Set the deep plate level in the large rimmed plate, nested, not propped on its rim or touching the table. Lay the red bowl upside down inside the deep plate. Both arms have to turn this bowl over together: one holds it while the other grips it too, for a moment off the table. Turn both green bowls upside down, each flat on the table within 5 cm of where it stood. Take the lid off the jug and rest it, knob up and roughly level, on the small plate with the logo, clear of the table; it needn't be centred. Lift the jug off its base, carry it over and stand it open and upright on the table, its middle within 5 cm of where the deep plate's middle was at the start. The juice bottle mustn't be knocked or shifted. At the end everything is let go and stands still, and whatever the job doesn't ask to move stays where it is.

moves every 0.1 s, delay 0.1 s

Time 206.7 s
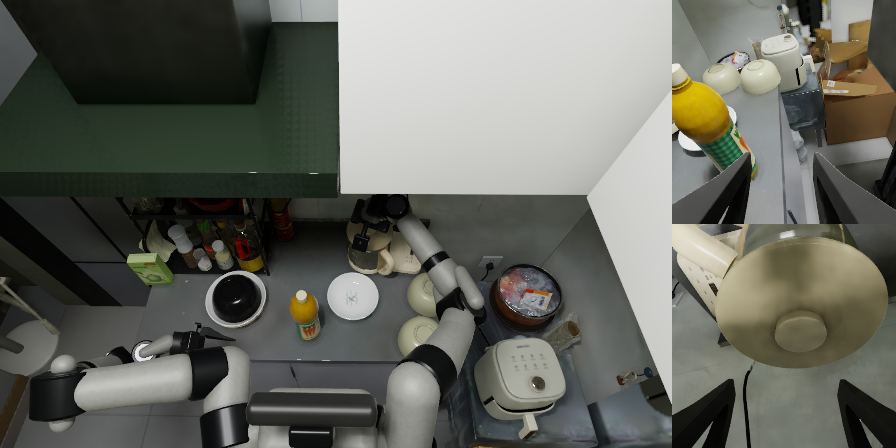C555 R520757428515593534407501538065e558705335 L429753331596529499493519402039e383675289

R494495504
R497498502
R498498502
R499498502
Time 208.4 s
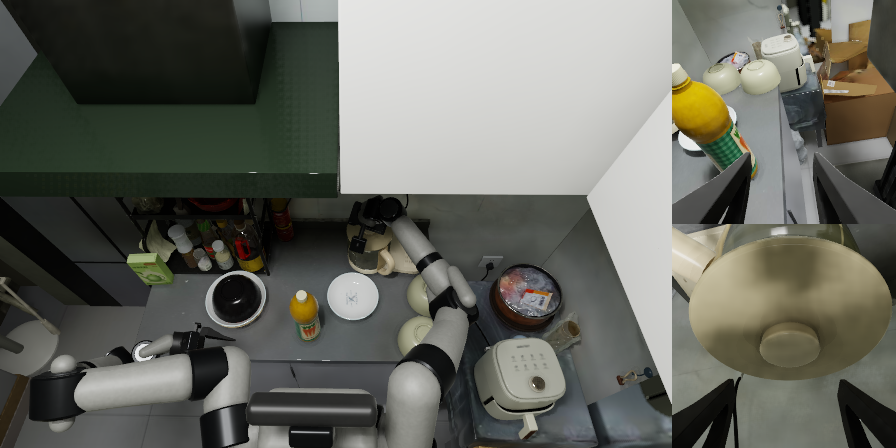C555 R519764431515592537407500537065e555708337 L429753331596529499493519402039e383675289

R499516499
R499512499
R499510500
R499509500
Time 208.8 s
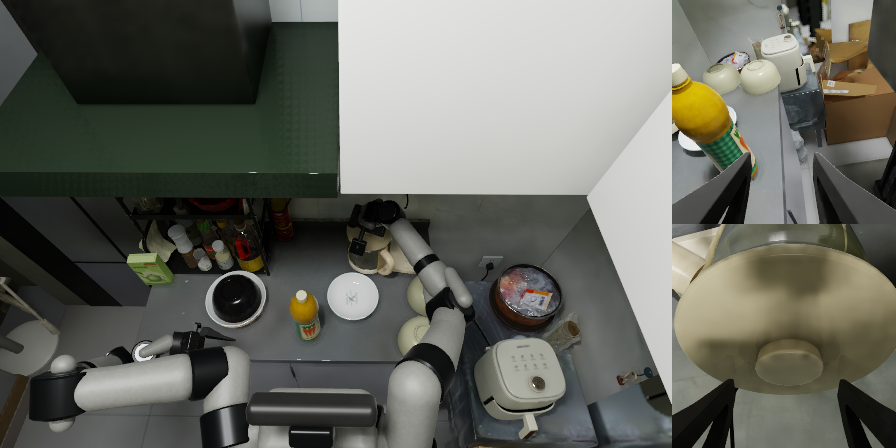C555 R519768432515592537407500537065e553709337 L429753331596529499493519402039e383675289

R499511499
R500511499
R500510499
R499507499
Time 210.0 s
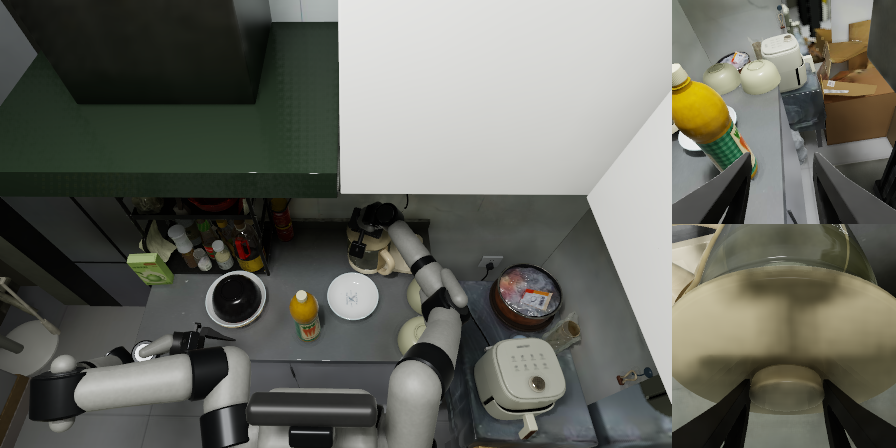C555 R519772432515592536407501537045e552711338 L429753331596529499493519402039e383675289

R501500500500500500494
R500500500500500500494
R500500500500500500494
R500500500500500500504
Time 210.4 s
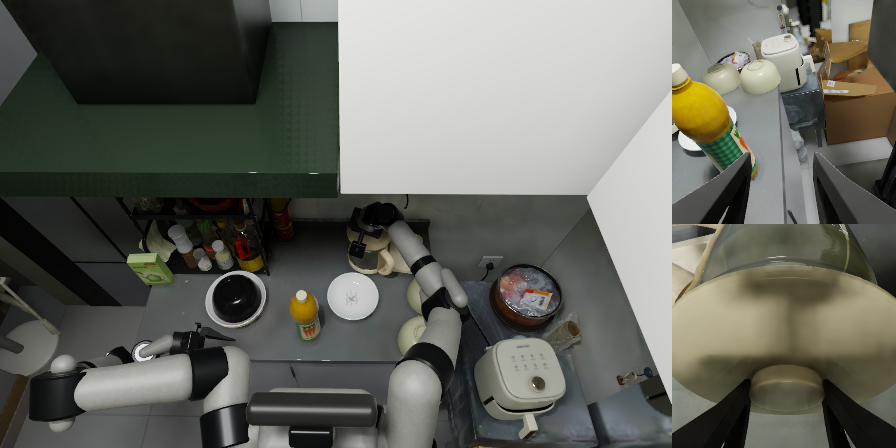C555 R519772432515592536407501537044e552710338 L429753331596529499493519402039e383675289

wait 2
R501496500
R500491500
R501485501
R499478502
R500471504
R500467506
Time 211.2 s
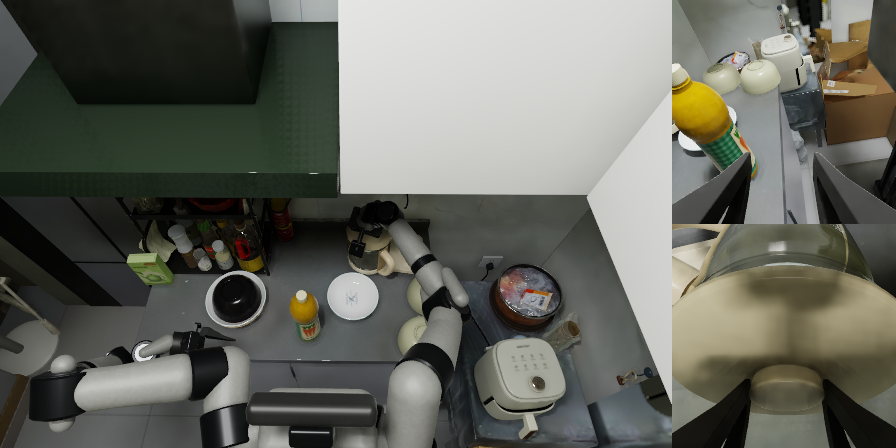C555 R518767432515593535407501537044e552708338 L429753331596529499493519402039e383675289

R501471504
R502474502
R500474495501498499500
R497473489501496500500
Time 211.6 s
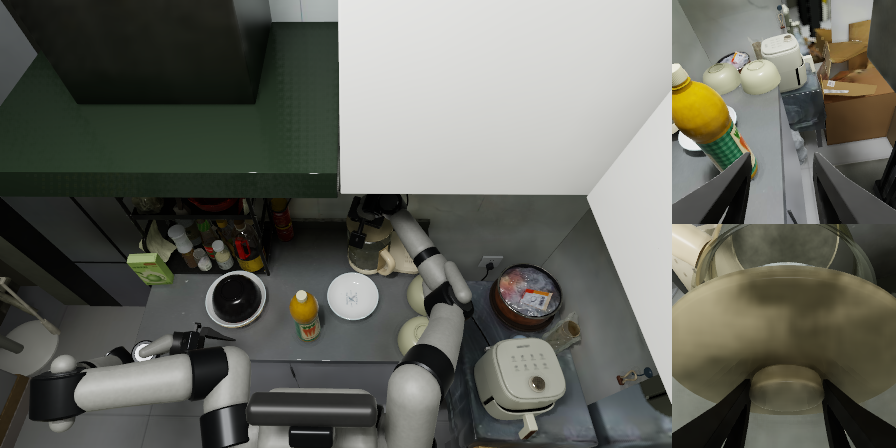C555 R518757432514592536407500536044e554704337 L429753331596529499493519402039e383675289

R495483478500492500500
R494495469500488499500
R496502470500489498500
R496504470499489499500
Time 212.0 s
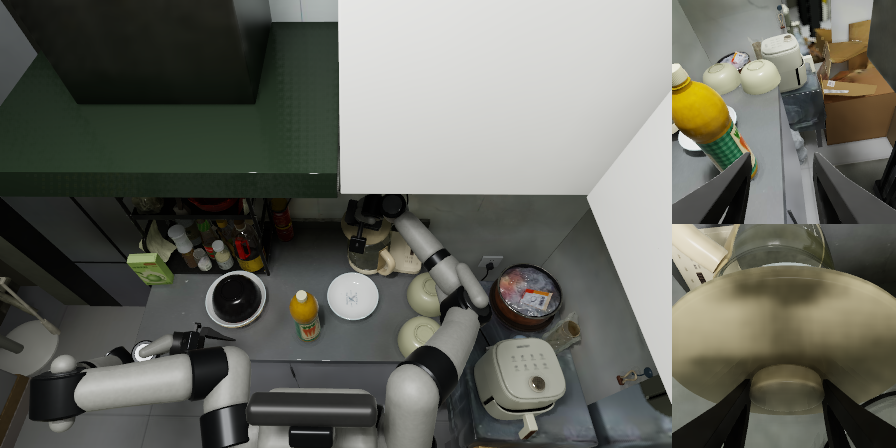C555 R514751422510592538403501522044e562702333 L429753331596529499493519402039e383675289

R493505467499488500500
R493504471500489501500
R493505471500489500500
R493508468499488500500
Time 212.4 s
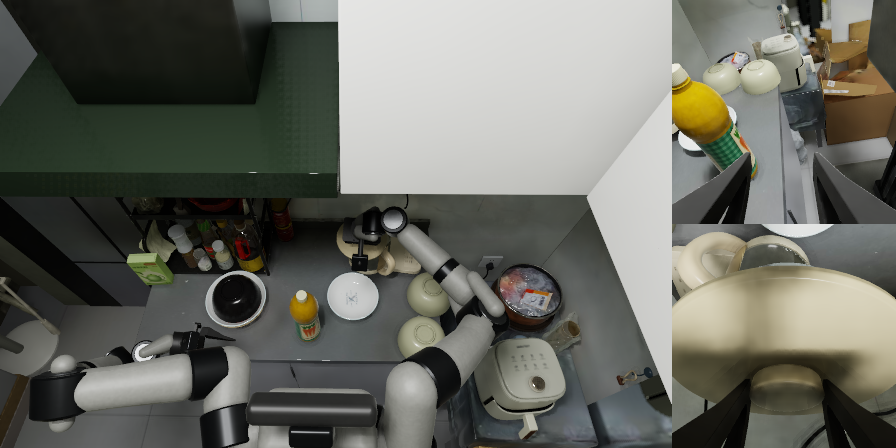C555 R509753408502592539400500504044e569702327 L429753331596529499493519402039e383675289

R492508471499489500500
R494513474500489500500
R494517472500487500500
R494519474499489499500
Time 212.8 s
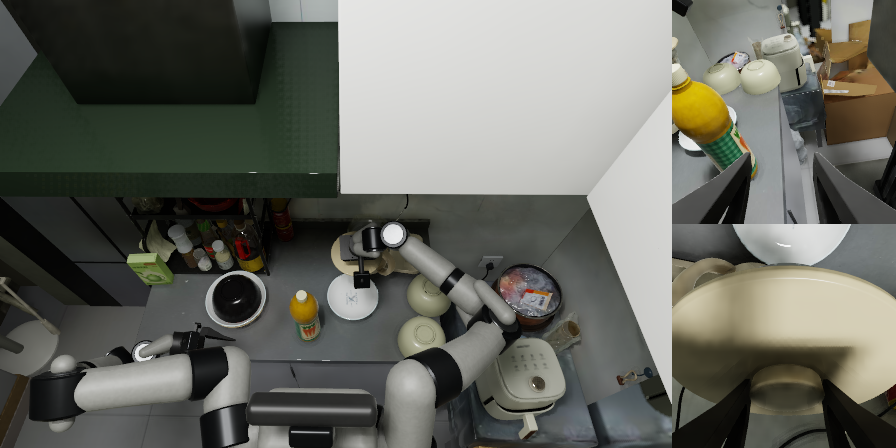C555 R506757398495592539401500488044e573703324 L429753331596529499493519402039e383675289

R497526481499492499500
R497531488500492500500
R498532489500492500500
R499536493499495500500
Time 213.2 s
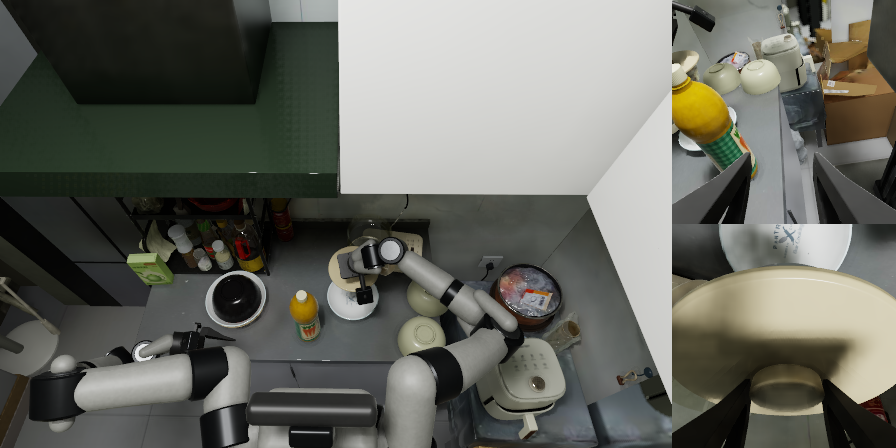C555 R505770392491592538403501477044e574709321 L429753331596529499493519402039e383675289

R499535499499497501500
R500534502499498500500
R498534502499497500500e492528499
R497535502e491529498
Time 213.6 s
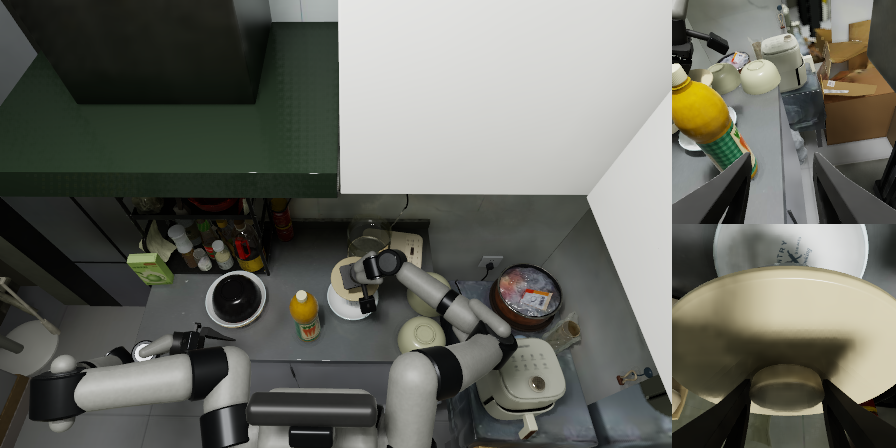C555 R506784394491592537404502473044e572718320 L429753331596529499493519402039e383675289

R497533502
R497520500
R497514501
R497514501501498501500
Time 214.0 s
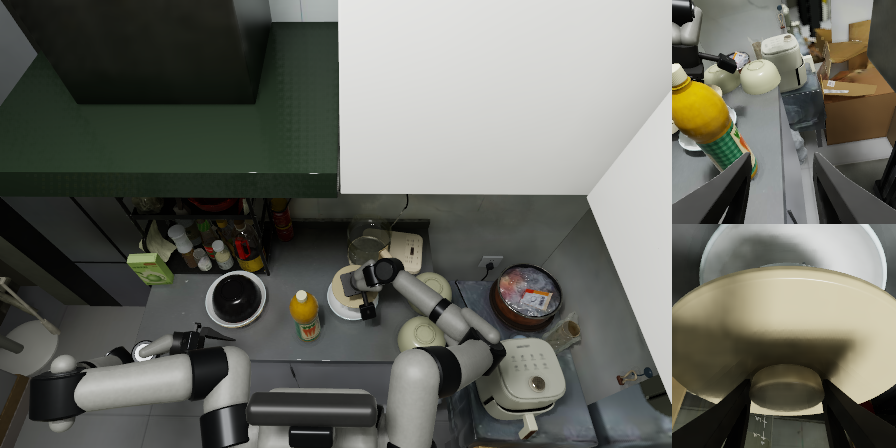C555 R506792394490592537404501473044e570724320 L429753331596529499493519402039e383675289

R497516500
R499515499
R498511500
R497508500
